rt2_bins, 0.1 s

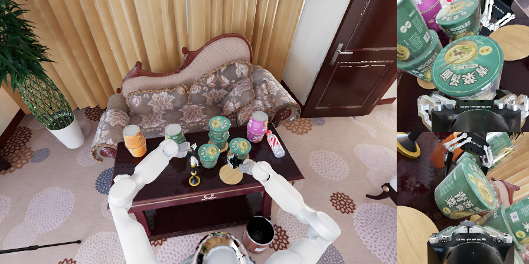R 681 -134 54, 67 59 -45, 63 -14 76, 0. L 699 -13 53, 26 -66 -70, -94 -2 -33, 102. Camera -86 43 1111, 69 -3 -72, -8 -100 -3

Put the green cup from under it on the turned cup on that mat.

0 128 128 129 128 128 128 255 128 129 128 128 128 128 0
